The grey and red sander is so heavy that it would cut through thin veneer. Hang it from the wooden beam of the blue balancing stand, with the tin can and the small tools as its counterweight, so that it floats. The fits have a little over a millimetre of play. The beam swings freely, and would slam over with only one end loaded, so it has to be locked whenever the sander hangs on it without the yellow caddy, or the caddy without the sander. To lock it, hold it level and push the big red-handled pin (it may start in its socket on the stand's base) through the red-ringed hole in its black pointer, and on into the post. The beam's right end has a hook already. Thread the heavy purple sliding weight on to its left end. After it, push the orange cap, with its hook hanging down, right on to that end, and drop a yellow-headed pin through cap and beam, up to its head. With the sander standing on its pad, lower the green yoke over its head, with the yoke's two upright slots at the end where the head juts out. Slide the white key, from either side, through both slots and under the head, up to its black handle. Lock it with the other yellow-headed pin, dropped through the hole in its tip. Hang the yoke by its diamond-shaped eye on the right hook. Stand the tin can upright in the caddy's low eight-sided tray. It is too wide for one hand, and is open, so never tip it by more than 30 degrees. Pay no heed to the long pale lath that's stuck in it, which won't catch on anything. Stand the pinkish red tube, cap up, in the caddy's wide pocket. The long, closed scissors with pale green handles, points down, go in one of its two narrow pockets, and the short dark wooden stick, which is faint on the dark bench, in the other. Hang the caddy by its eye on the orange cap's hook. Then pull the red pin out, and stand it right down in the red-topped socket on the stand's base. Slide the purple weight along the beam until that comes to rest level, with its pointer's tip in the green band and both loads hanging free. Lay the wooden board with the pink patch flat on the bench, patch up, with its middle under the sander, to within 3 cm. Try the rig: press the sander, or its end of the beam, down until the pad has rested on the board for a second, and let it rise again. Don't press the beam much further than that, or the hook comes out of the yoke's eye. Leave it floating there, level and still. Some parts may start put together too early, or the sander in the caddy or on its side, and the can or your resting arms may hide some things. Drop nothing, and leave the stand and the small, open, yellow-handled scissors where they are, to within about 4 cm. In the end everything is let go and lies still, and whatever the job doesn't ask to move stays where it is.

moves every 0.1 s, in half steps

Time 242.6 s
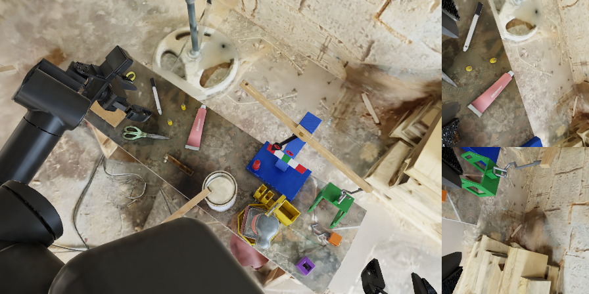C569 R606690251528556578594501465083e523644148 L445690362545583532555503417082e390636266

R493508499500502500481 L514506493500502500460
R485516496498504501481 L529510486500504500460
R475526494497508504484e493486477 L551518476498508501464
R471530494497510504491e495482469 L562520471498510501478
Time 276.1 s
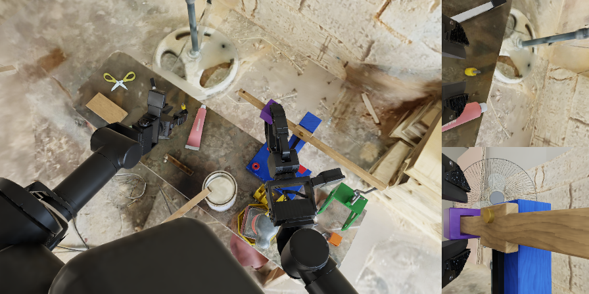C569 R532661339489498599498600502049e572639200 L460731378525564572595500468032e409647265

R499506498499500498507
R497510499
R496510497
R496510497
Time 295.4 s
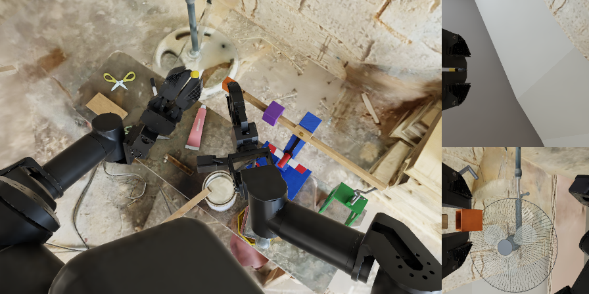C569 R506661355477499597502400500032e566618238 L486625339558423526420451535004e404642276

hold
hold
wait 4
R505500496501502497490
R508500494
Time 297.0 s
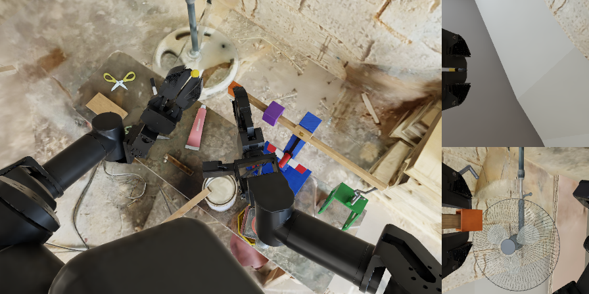C569 R510661352477499597501400499032e570620233 L486625339558423525420451535004e404642276

R512498492
R513500490e509510482
R510502493e508512483
R510502493
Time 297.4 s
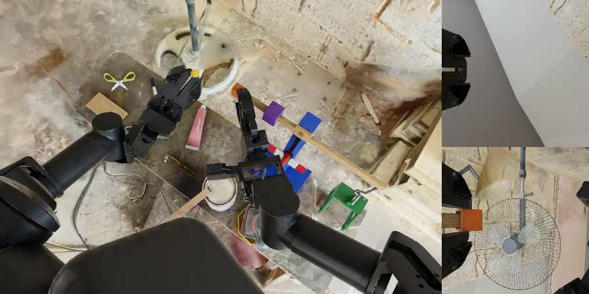C569 R512661350477499597500400499032e572620231 L486625339558423525420451535004e404642276

R511500490
R509500491
R510498493
R510498493
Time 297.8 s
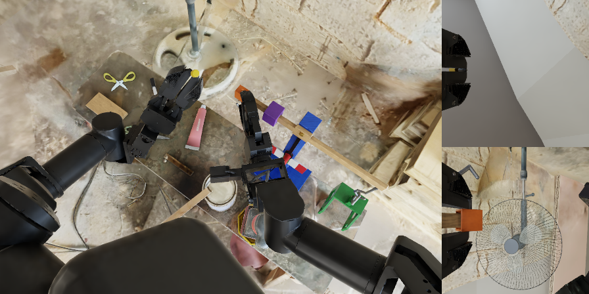C569 R514661349477499597501400500032e574620229 L486625339558423525420451535004e404642276

R508498494e505508487
R505500496e500508491
R505502497
R506502499
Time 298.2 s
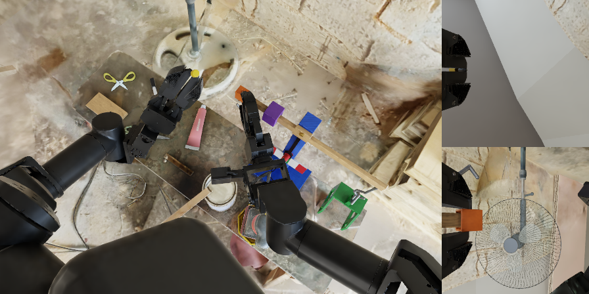C569 R515661348477499597501400499032e575621228 L486625339558423525420451535004e404642276

R506502499
R506502499
R506502499
R506502499
R506502499
R506502499499504498514
R506502499499504498509
R505502502500502500507
R500504500
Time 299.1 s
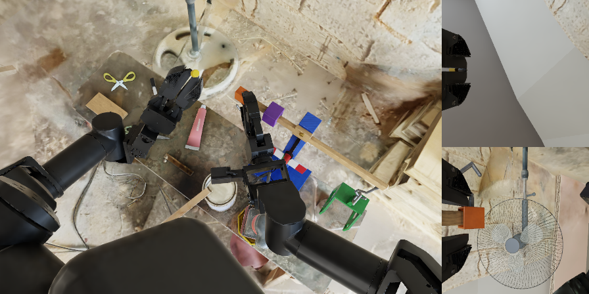C569 R515661348478499598500400499039e575621228 L486625339558423525420451535004e404642276

hold
hold
hold
R505502482
R509502463
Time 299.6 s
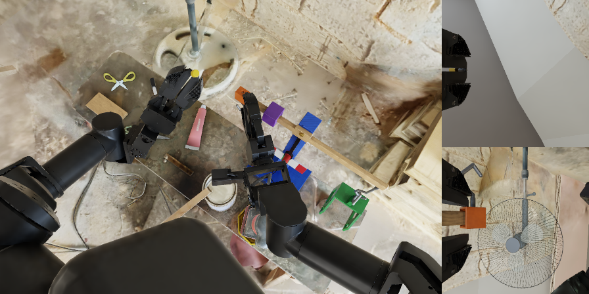C569 R516661346478499598501400499039e576621226 L486625339558423525420451535004e404642276

R510500442499498503500
R507494430498498505500
R502496453
R485486478495494518500
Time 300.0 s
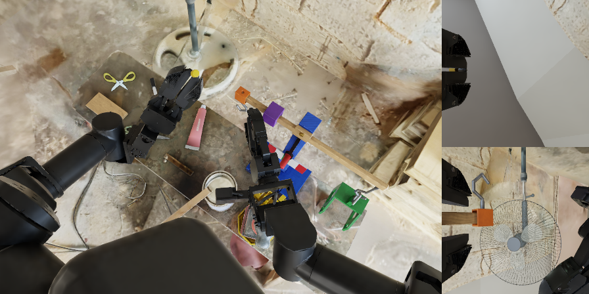C569 R517660336477500597505400501039e582621220 L486625339558423525420451535004e404642276

R481472491494490529500
R481462493495490536500
R477462493493488536500
R477462493493488536500
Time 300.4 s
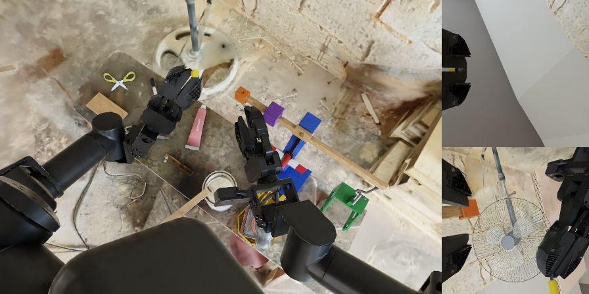C569 R513655334470499595526404507039e584620216 L486625339558423525420451535004e404642276

R480462496493490536500e509508476
R480464494493490536500e504510476
R481466493492488535500
R480464494492488535500
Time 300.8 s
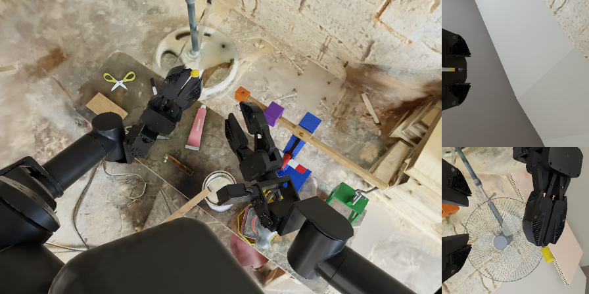C569 R509648333463496593549415516039e586621212 L486625339558423525420451535004e404642276

R482464495492490535500
R481466493493490536500
R482468495493490536500
R482470495492488535500
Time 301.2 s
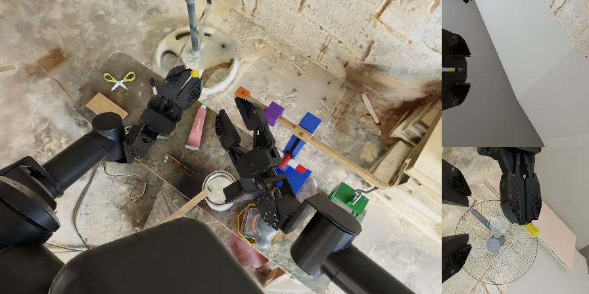C569 R504640331457490590570434526039e585622210 L486625339558423525420451535004e404642276

R480468494492488535500
R480466494492490535500e486522489
R477468493492490535500e484526490
R480466494493490536500
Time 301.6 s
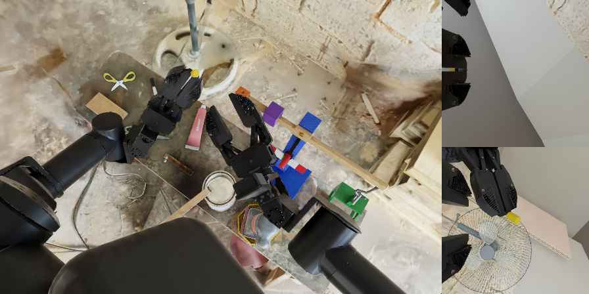C569 R500633330453483587582456536039e583626209 L486625339558423525420451535004e404642276

R480466494493488536500
R480468494492488535500
R480468494492488535500
R480468494492490535500
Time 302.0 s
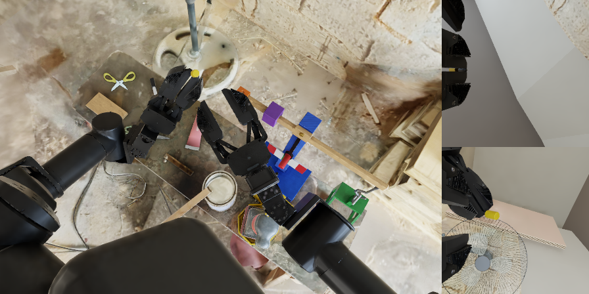C569 R496627329451476584587481545039e580629209 L486625339558423525420451535004e404642276

R481472493493490532500
R484480494495492522500
R490486498496496515500
R495492498499498507500e491512495
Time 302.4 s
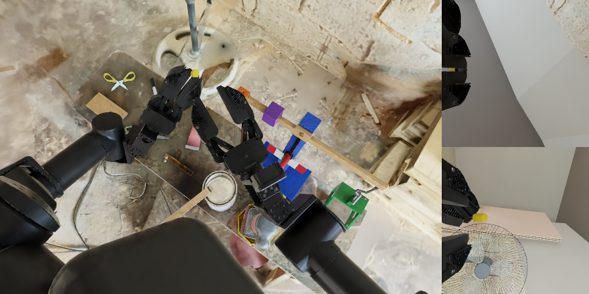C569 R494623328452472583587495549039e578631209 L486625339558423525420451535004e404642276

R495496498e493508494
hold
hold
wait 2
R492496511498498501500
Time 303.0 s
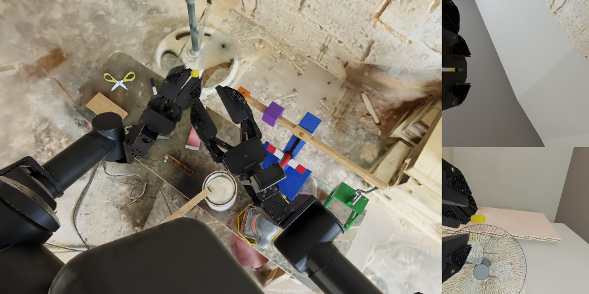C569 R493623328452471583587496549039e577632208 L486625339558423525420451535004e404642276

R483492521
R483486526
R487490524
R490492522
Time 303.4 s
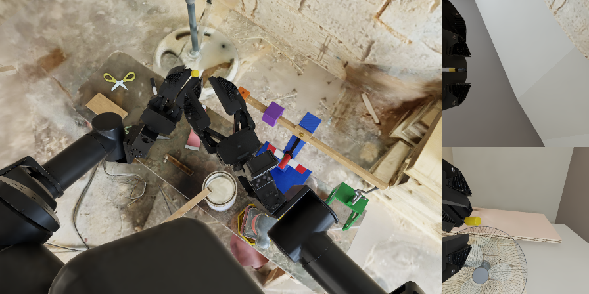C569 R490621332451472582586496550039e574633213 L486625339558423525420451535004e404642276

R492494517500498500500
R496494511
R497496512
R495494513
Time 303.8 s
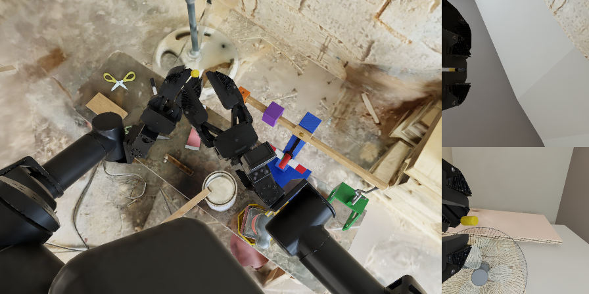C569 R488620335450472582586497551039e573632215 L486625339558423525420451535004e404642276

R493494514
R494494511
R496496506
hold
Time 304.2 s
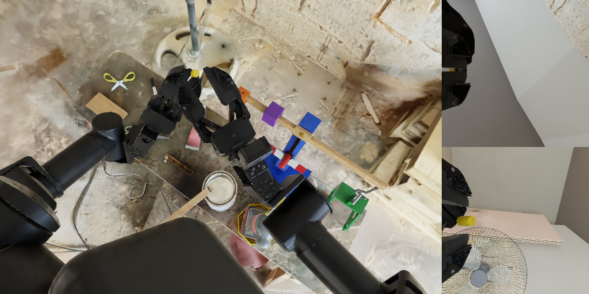C569 R487620337450472582586496551039e572632217 L486625339558423525420451535004e404642276

hold
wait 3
R500500500500500500461
R500500500500500500461
R500500500500500500469
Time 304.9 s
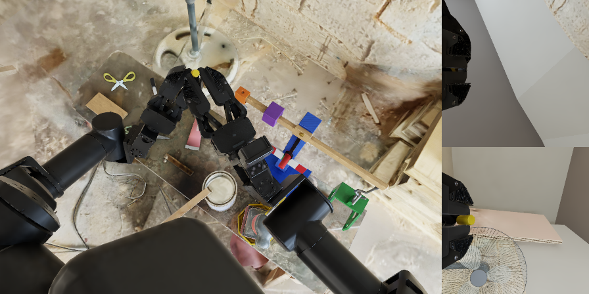C569 R488619337450472582586496551014e572632217 L486625339558422525420451535004e404642276

R500500500500500500487
R500500500500500500486
R500500500500500500486
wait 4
L499500498500500500516
L499500498500500500516
L500500500500500500514
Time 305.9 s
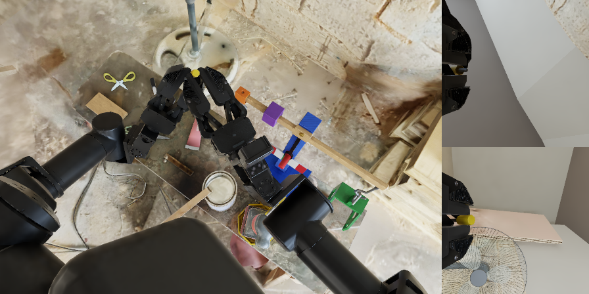C569 R488619337450472582586496551014e572632217 L486624339558422525420451535016e404642276

L498502501500500500506
hold
hold
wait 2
L488514497
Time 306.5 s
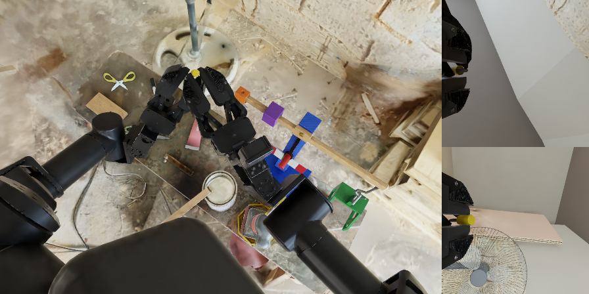C569 R488619337450472582586496551014e572632217 L486625339558422525420451535019e404642276

L478530490
R509510505494500496490 L474550486504496509500
R518520509489498494490 L473562480509492514500
R514510507493498494490 L479542488507494510500
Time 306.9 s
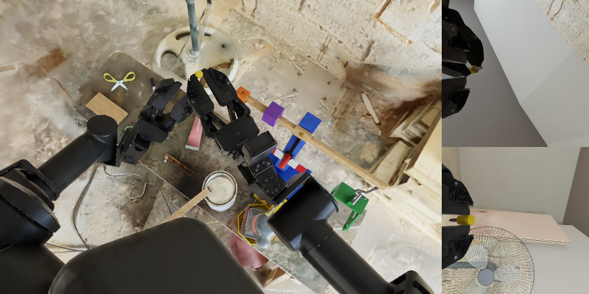C569 R489622338449476583586497552014e574631217 L481633336561424523421446531019e403642275

R526520512487498491490 L493534490511492515500e480488500
R540538519476496487490 L499540487519490522500e474486497
R536526516484498490490 L500532487513494518500
R532522516486496489490 L499528489512492516500
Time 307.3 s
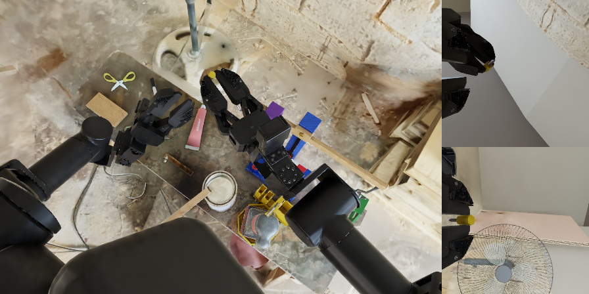C569 R495629341446492584584498554014e579625217 L480641334569430520428434520019e399640274

R538540520478494486490 L499534487516490521500
R542532520482498486490 L497530488513492518500
R541530521481498487490 L497530488515492517500
R544542524475494485490 L500538485519492522500
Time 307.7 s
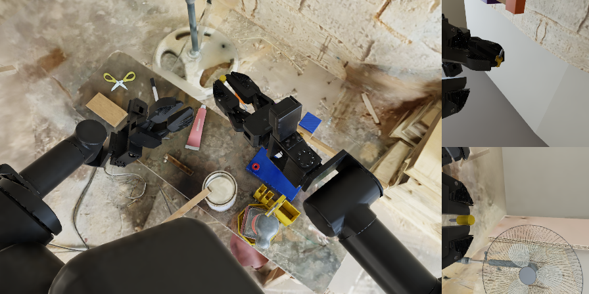C569 R501636344443507582582499557014e583620218 L480646333576437517435424509019e396639271

R544530524482498486490e510478511 L499530487515494517500
R546530523481498487490e504480514 L499534487517494518500
R545542521475496485490 L499544483524492524500
R536522521486500489490 L497530488516494515500
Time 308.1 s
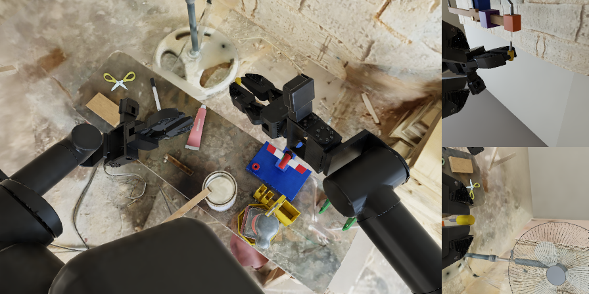C569 R511645349443528577580500560014e584614222 L480654330584448513448415493019e393638269

R522510514493500494490 L497530488517500512500
R514516507489498496490 L497542484527502516500
R514512507494500496490 L499550483533504520500
R506502504 L500550482534506517500
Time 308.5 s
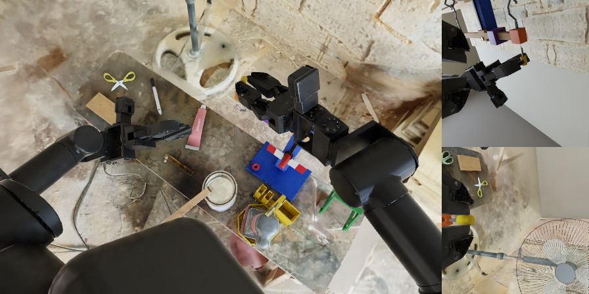C569 R514647350443533575580501560014e585612224 L479663327590456501458413476019e393637270

L500550485534506517500
L500550482534506517500
L499548483534506515500
L499550483534508515500
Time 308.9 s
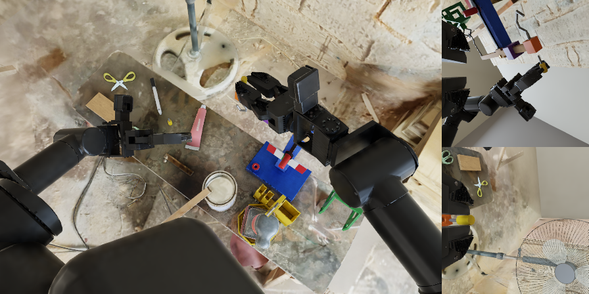C569 R514647350443533575580501560014e585612224 L479673323594468488466417456019e394637273

L499550483534508517500
L499550483534506517500
L499550483534506515500
L499552483534508517500
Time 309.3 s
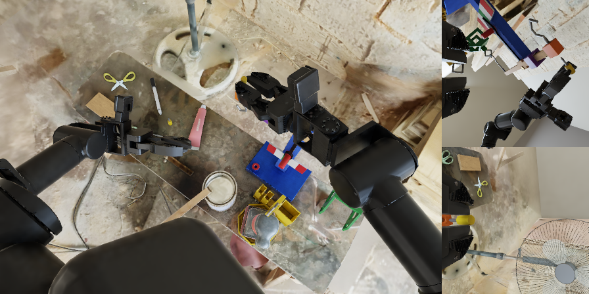C569 R514647350443533575580501560014e585612224 L478682320596483478473425439019e395637274

L500550482534508517500
L499550483534506515500
L498550481534506515500
L497554479533506518500
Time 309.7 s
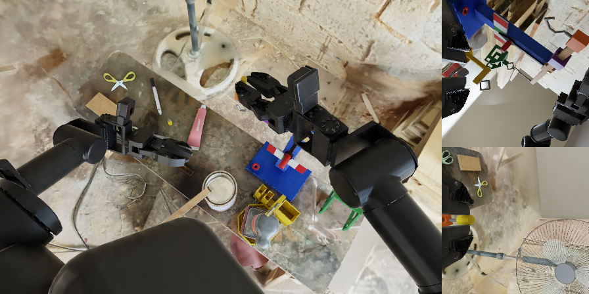C569 R514647350443533575580501560014e585612224 L478693317596503471478442421019e395637273

L498552477533508518500
L497550479534508515500
L497550479534508515500
L497552479534508515500
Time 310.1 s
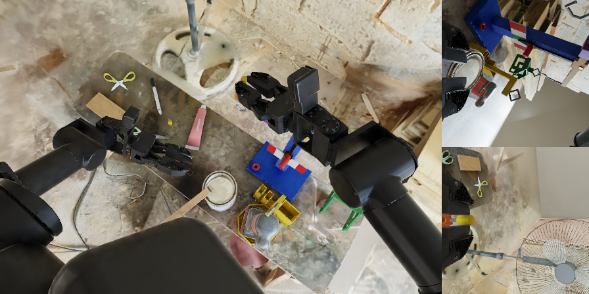C569 R514647350443533575580501560014e585612224 L478702314593520469479459411019e394637272

L498550477534508515500
L499550478534508517500
L496548478532508516500
L497540479526506514500e492500479
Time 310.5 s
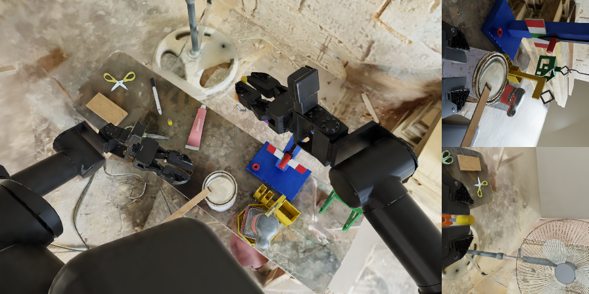C569 R514647350443533575580501560014e585612224 L477713311587540472478481404019e392636270

L496530482519504509500e495502480
L501522488516502506500
L500522491514502507500
L500518487511504506500
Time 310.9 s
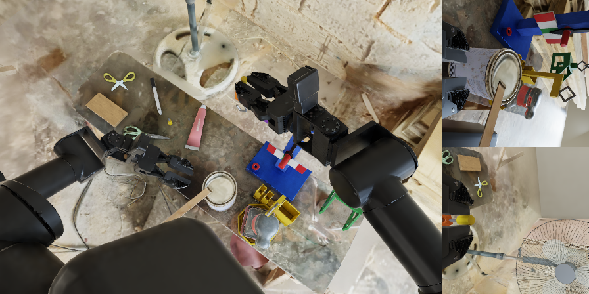C569 R514647350443533575580501560014e585612224 L477718309584548476477492403019e391636267

L499514489509504505500
L498512492508502503500
L499508494505502502500
L500508491504502503500
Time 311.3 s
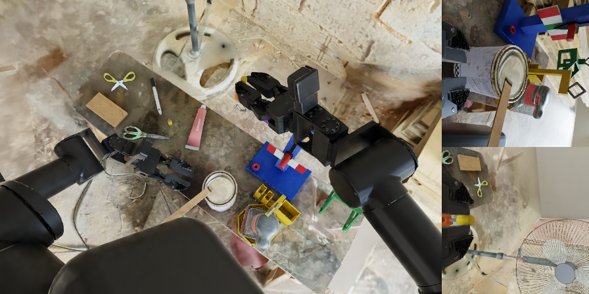C569 R514647350443533575580501560014e585612224 L477721308583551477476496403019e390636267

L501508493506502504500
L500510491506502504500
L498510492505502502500
L499504494
